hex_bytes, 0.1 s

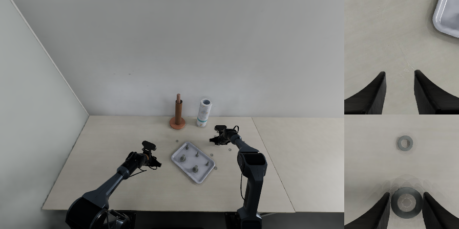R 340 920 534, 0 95 30, 100 0 0, 37. L -121 816 360, 18 89 41, 92 0 -40, 32. Camera 952, 0 75 66, 100 0 0

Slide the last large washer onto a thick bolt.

7A76F474482680379CAE9800800800800800800AC3
